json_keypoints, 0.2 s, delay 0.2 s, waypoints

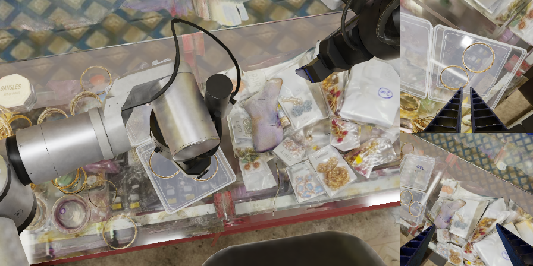R 455 -218 201, 30 32 -90, 51 -85 -13, 103. L 343 43 66, 0 0 -100, -83 -56 -1, 14. Camera 134 40 966, 27 -5 -96, -16 -99 0
{"right": {"points": [418.3, -257.1, 309.1, 422.9, -166.1, 209.5, 486.2, -270.9, 193.2]}, "left": {"points": [343.0, 42.9, 186.0, 329.3, 33.8, 65.9, 357.6, 53.0, 66.1]}}

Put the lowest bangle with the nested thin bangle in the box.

{"right": {"points": [418.9, -256.7, 309.6, 423.7, -165.8, 210.1, 486.9, -270.5, 193.9]}, "left": {"points": [368.6, 99.8, 186.0, 352.7, 89.6, 65.9, 385.0, 111.3, 66.1]}}
